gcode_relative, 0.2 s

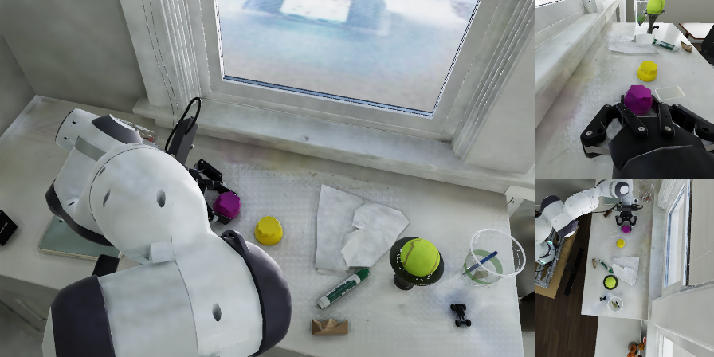R 524 284 13, 25 -77 -58, -95 -30 -2, 58. Camera 124 8 761, 54 25 -80, 44 -90 1

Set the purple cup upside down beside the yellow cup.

G91 G1 X4.7 Y-7.3 Z20.1 A-1.5 B-1.5 C0.0 S17.9
